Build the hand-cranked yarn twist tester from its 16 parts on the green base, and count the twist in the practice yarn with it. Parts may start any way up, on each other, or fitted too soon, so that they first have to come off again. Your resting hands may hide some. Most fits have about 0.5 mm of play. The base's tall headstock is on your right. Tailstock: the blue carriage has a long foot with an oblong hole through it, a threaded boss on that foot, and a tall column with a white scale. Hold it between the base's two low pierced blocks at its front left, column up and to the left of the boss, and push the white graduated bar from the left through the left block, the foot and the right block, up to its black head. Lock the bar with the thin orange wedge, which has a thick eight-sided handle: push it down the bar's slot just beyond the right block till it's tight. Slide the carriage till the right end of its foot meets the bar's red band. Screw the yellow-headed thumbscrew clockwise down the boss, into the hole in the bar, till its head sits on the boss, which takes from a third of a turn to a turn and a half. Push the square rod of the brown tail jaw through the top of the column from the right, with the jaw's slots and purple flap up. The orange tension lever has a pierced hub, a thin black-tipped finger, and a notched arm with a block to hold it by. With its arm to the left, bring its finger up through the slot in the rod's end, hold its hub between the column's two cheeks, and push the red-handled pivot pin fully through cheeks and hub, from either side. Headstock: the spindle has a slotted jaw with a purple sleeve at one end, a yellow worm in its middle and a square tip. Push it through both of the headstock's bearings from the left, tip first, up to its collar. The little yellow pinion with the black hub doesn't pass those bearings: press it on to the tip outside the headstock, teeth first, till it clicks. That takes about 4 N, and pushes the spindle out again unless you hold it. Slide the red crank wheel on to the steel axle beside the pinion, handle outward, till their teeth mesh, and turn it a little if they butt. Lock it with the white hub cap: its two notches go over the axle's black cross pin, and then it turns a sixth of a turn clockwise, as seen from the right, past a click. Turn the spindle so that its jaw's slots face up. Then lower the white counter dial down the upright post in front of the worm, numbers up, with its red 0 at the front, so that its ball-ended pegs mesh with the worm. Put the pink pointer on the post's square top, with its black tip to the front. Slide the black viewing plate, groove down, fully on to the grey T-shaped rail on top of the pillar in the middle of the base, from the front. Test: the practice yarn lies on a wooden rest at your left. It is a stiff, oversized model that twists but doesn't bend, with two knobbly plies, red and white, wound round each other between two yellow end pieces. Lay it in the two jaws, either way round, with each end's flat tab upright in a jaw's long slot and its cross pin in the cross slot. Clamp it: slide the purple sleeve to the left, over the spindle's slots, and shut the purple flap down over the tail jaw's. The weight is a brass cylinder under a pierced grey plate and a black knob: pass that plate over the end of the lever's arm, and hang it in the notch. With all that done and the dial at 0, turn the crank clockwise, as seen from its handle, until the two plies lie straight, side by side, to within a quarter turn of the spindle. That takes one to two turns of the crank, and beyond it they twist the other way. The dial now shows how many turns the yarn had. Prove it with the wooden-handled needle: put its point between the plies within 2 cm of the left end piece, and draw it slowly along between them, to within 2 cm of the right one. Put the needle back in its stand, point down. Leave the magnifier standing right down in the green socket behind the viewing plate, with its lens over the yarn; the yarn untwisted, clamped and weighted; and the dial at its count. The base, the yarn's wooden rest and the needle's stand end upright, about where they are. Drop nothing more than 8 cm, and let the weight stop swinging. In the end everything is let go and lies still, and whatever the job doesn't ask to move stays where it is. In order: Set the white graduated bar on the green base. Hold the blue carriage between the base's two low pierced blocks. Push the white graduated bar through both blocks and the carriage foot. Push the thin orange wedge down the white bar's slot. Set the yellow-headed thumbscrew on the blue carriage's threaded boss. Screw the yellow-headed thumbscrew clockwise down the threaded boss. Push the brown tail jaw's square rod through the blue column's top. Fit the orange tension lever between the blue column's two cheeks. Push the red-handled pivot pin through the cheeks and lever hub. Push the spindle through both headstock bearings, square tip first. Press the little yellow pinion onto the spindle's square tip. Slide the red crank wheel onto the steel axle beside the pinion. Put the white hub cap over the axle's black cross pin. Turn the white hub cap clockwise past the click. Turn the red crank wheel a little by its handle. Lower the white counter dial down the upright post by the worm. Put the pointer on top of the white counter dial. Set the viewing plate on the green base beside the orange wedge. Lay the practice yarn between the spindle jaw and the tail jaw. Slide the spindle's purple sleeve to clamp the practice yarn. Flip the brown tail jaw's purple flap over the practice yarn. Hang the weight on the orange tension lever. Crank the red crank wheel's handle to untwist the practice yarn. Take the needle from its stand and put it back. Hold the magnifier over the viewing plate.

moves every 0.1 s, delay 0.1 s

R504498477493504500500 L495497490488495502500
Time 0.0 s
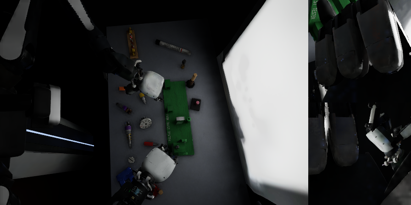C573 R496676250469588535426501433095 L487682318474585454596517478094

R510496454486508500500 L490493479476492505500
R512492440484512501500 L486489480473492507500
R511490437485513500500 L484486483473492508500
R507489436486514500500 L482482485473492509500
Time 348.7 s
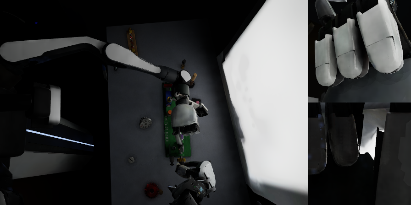C573 R526686246452563561414451483017 L527679270463573442494436423091

R500499500499501508490 L505500499
R500498500499500507490 L505500499
R499498500500500507490 L505500499
R499499500500500508490 L506500499
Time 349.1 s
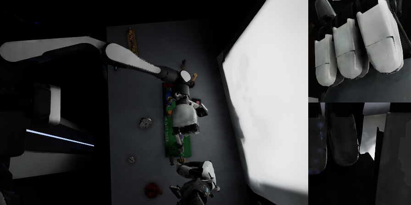C573 R526686246447559561419444484017 L526680270463573442494436423091

R499499500499500508490 L506500499
R500498500499500505490 L506500499
R499498500 L506500499500497498500
R499498500 L506500499500497498500
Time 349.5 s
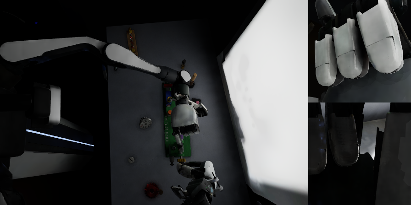C573 R526686246443556560423438484017 L526680270463573442494436423091

R499498500 L506500499
R499498500 L506500499
L506500499
L506500499
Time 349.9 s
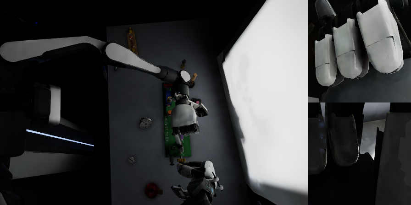C573 R526686246443556560423438484017 L526680270463573442494436424091

L506500500
R500500500 L506500499
L506500499
L506500499
L506500499
L506500499
L506500499
L506500499
L506500500
L506500500
L506500499
L506500500
L506500500
R500500500500500498490 L506500499
R500500500500500495490 L506500499
R499500500500499494490 L506500500
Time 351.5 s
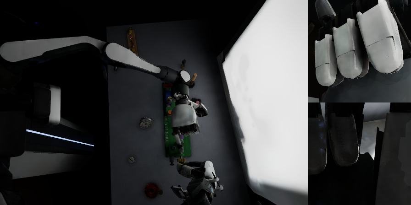C573 R526686246443556560422439484017 L526680270463573442494436424091

R499500500500499494490 L506500500
R499501499500500494490 L506500499
R499501499500499493490 L506500499
R499501499500499493490 L506500499
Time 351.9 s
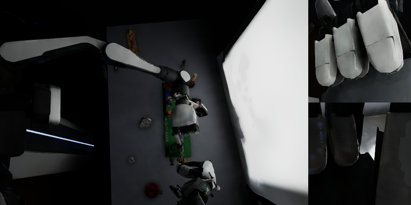C573 R526686246448560561418445484017 L526680270463573442494436424091

R499501498499499493490 L506500499
R499501498499499493490 L506500499
R499501498499498493490 L506500499
R499501498499498493490 L506500499
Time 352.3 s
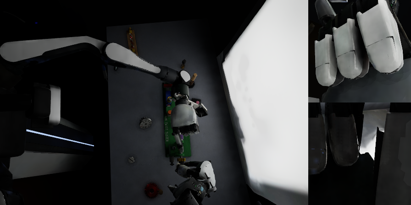C573 R526686246453564561414451484017 L526680270464573442494436423091

R499501499499498493490 L506500499
R500501499499498495490 L505500499
R500501499499498497490 L505500499
L505499499
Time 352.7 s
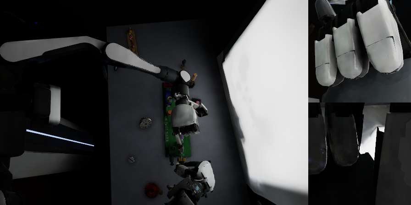C573 R526686246456566561411456484017 L527680270464573442494436423091

L505499499
L505500499
L505500499
L504499498
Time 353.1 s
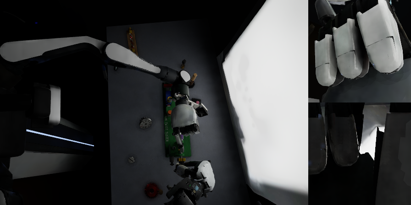C573 R526686246457567560411457483017 L527680270464573442494436423091

R500501500 L504499498
L504499498
L504499498
R500500500 L504499498
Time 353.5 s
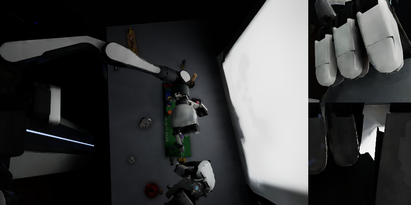C573 R526686246457567560411458483017 L527680270464573442494436423091

L504499498
L504499498
L504499498
L504499498
L504499498
L504499498
L504499498
L504499498
L504499498
L504499498
L504499497
R500500502 L504499497
R500500503 L504499497
R500500504 L504499497
R500500505 L504499497
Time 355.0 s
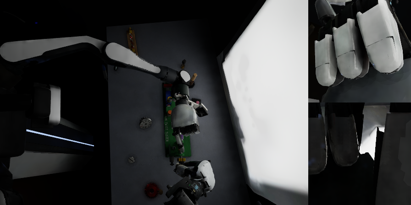C573 R526686246457568560411457484017 L527680270464573442494436423091

R500500506 L504499497
R500500507 L504499497
R500500508 L504499497
R500500510 L504500497
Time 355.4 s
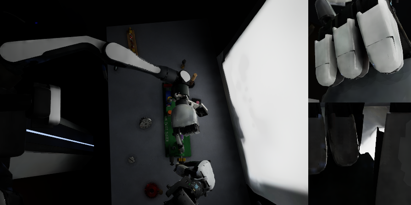C573 R526686246457568559411457485017 L527680270464573442494436423091

R500500500500500500490 L504499497
L504499497
L504499497
L504499497
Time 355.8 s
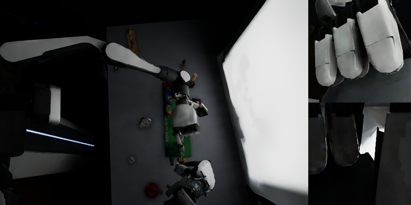C573 R526686246457568559411457485017 L527680270464573442494436423091

L504499497
R500500502 L504499497
R500500502 L504499497
L504499497
L504499497
R500500504 L504499497
R500500505 L504499497
R500500505 L504499497
R500500505 L504499497
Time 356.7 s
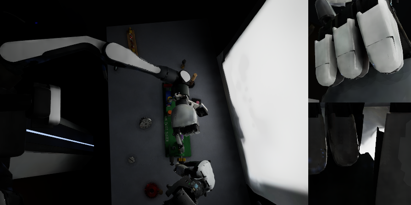C573 R526686246457568559411456485017 L527680270464573442494436423091

R500500506 L504499497
R500500506 L504499497
R500500506 L504499497
R500500506 L504499497
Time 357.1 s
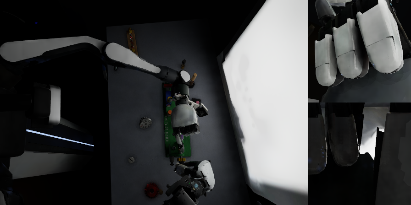C573 R526686246457568559411456486017 L527680270464573442494436423091

R500500507501499498490 L504499497
R500500507501499496490 L504500497
R500500508501499494490 L504500496
R500498508502499493490 L504499496
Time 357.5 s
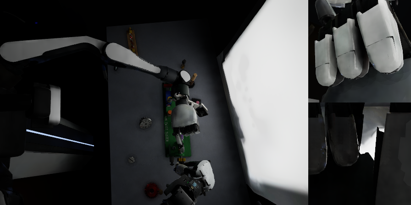C573 R526686246459570559410458487017 L527680270464573442494436423091

R500498508502498497490 L504499497
R500498508503498502490 L503499496
R501499507502499504490 L503499496
R501500507501500505490 L503499497
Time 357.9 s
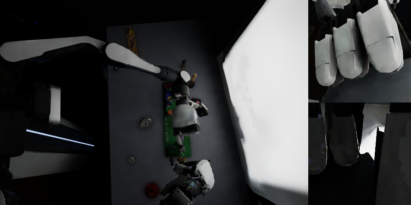C573 R526686246460570558409460485017 L527680270465573442495436423091

R500500508501500505490 L503499496
R500499508501500505490 L503499496
R500499508501500501490 L503499496
R500500509501500498490 L503499496
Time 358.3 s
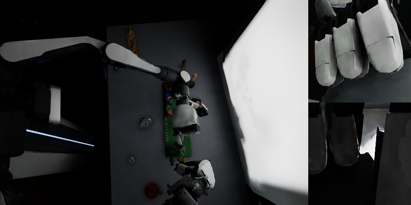C573 R526686247456568559412455486017 L527680270465573442494436423091

R499499509502499498490 L503499496
R500499509502498498490 L503499496
R500499509 L503499496
R500499509 L503499496
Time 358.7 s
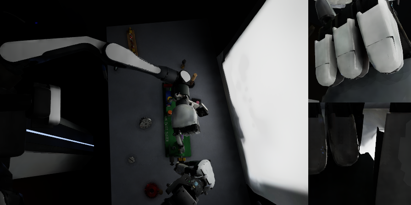C573 R526686247457569558411456487017 L527680270465573442494436423091

R500499509 L503498496
R500499509 L503499496
R500499509 L503499496
R500499509 L503499496
R500499509 L503499496
R500499509 L502499496
R500500500500500500490 L503499496
L503498497
L503499497
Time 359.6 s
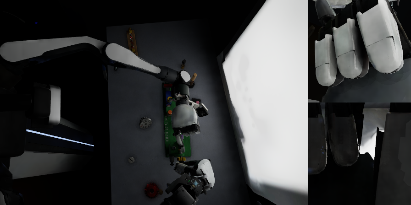C573 R526686247457569558411456486017 L527680270465573442494436423091

L503499497
L502499497
L502499496
L503499496
L503499497
L502499497
L503498497
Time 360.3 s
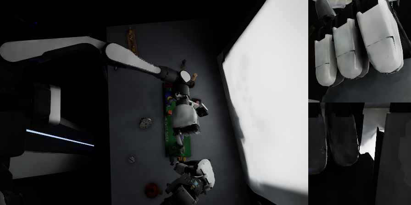C573 R526686247457569558411456486017 L527680270465573442494436423091

L503498497
L503498497
L502499497
R500499502 L502499497
R500499503 L502498497
R500499503 L503498497
R500499504 L503499497
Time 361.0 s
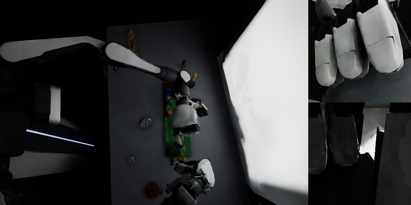C573 R526686247457569558411456487017 L527680270465574442494437423091

R499499504 L502498497
R500499505 L502498496
R500498505 L502499496
R500499506 L503498497
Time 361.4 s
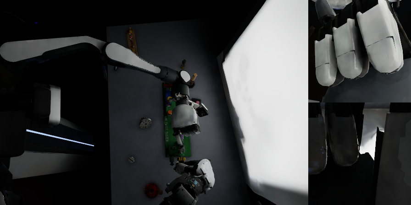C573 R526686247457570558411456487017 L527680270465574442495437423091

R500499506 L503498497
R500499507 L502498496
R501500507 L503498496
R500500507 L502498496
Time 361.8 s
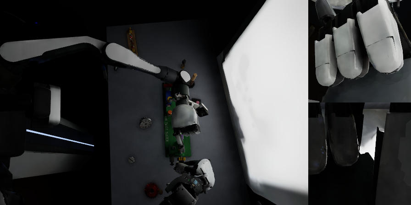C573 R526686247457570557411456487017 L527680270465573442495437423091

R500500507 L502499496
R500500507 L503499497
R499500508 L503498497
R499500508 L502498496
R499500508 L502499496
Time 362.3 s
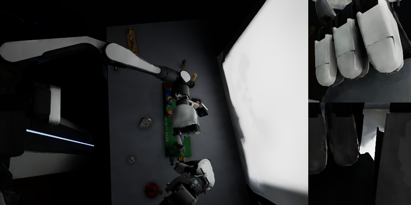C573 R526686247457570557411456488017 L527680270465573442495436423091

R499499508 L502499496
R499499508 L502498496
R499499508 L503498496
R499498509 L502499496
R499498509 L502498496
R500498509 L502498496
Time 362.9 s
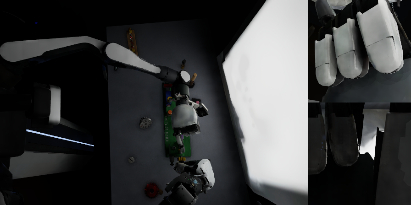C573 R526686247457570557411456488017 L527680270465573442495437423091

R500499509 L502498496
R500500510 L502498497
R499500510 L502498497
R499499510 L502498496
R499499510 L502499497
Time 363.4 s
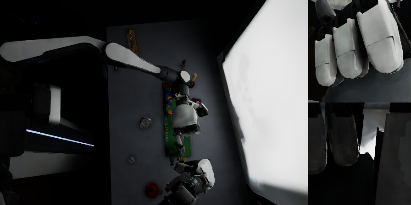C573 R526686247457570557411456488017 L527680270465574442495437423091

R500499510 L502499497
R500499510 L502498496
R499499510 L502498496
R499499510 L502499496
R500499511 L502498496
R500500500500500500490 L502498496
L502499496
L502498497
L502498496
L502499496
L502498497
L502498496
L502498496
L502499496
L502498496
L502498496
L502498496
R500499502 L502499496
R499498502 L502498496
R499498503 L502498496
R498498503 L502498496
R498498503 L502498496
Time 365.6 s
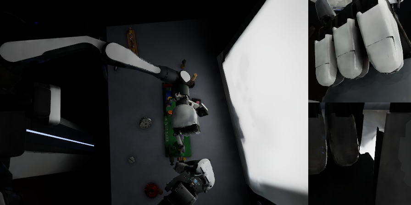C573 R526686247458571556411456488017 L527680270465574442495437423091

R498498504 L502498496
R498498504 L502498496
R499498505 L502498496
R498498505 L502498496
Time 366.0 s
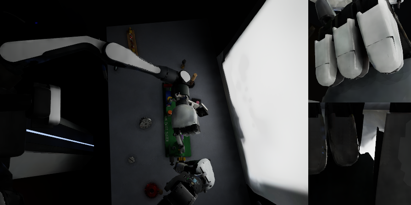C573 R526686247458571556411456488017 L527680270465574442495437423091

R498498506 L502498496
R498498506 L502498495
R498498507 L502498495
R498498507 L502498495
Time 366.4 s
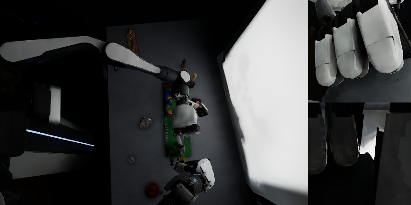C573 R526686247458571556411456489017 L527680270465574442495437423091

R498498507 L502498495
R499498508 L502498495
R498498508 L502498495
R498498508 L502498495
R498498509 L502498495
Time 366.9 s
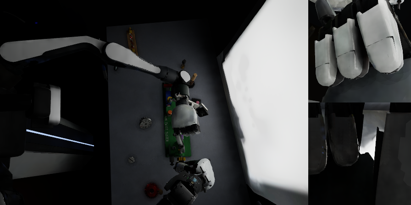C573 R526686247458572556411456489017 L527680270465574442495437423091

R498498509 L502498495
R498498509 L502498495
R498498509 L502498495
R498498509 L502498495
R498498509 L502498495
R498498510 L502498495
R498498510 L502498495
R498498510 L502498495
R498498510 L502498495
R498498510 L502498495
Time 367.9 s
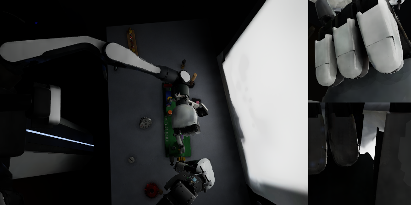C573 R526686247458572555411456490017 L527680270465574442495437423091

R498498510 L502498495
R498498510 L502498495
R498497510 L502498495
R498497511 L502498495
R498496511 L502498495
R498496511 L502498495
R498496512 L502498495
R498496512503500500490 L502498495
R498496512503500500490 L502498495
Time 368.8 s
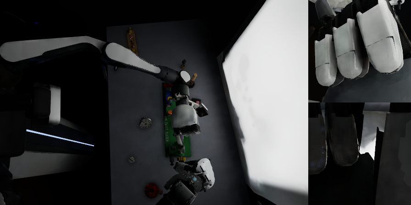C573 R526686247458572555411456490017 L527680270465574442495437423091

R498496513504499501490 L502498495
R498496513504499501490 L502498494
R498496513504500501490 L502498494
R498496513504500501490 L502498494
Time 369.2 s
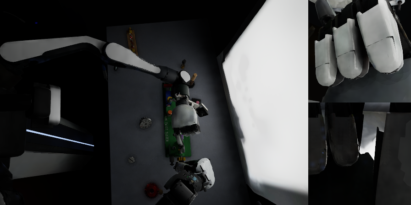C573 R526686247458573554411456490017 L527680270465574442495437423091

R498496513504500501490 L502498495
R498496514504500501490 L502498495
R498496514504500500490 L502498495
R498496514504500500490 L502498495
R498496514504500501490 L502498495
R498496514504499501490 L502498495
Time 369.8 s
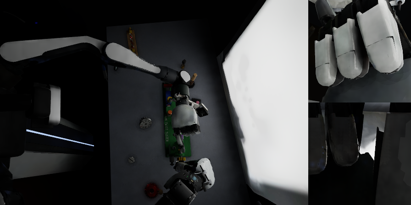C573 R526686247458573554411456490017 L527680270465574442495437423091

R498496515504499500490 L502498494
R498496515504500500490 L502498495
R497496515504500501490 L502498495
R498496515505499501490 L502498495
